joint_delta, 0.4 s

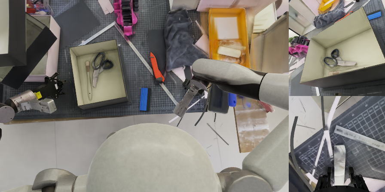R joints 103 45 -135 -107 1 5 52, 342 -202 13, 1 0 -100, 57 82 0, 39. L joints 39 72 -15 -101 -10 -23 -34, 370 320 91, 52 -63 -58, -81 -15 -57, 0. Camera 126 3 1062, 18 0 -98, -2 -100 0

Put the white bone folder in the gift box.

R500501500500499501499461
